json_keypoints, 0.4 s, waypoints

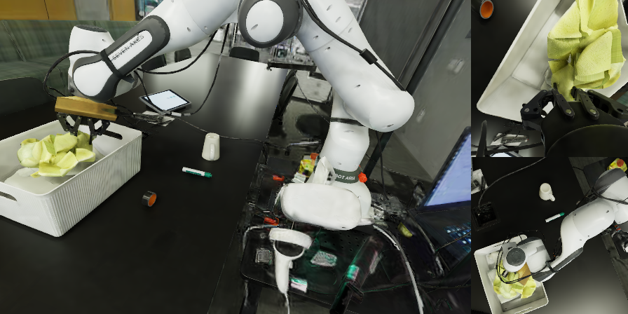R 780 155 160, 26 5 -96, 74 64 23, 36. Camera 170 660 575, 18 -83 -53, -95 -29 14
{"arm": {"points": [748.8, 149.0, 275.4, 759.6, 137.1, 153.3, 800.5, 172.5, 166.1]}}

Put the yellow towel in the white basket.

{"arm": {"points": [762.2, 147.6, 255.8, 787.5, 147.6, 138.1, 802.4, 160.2, 143.0]}}
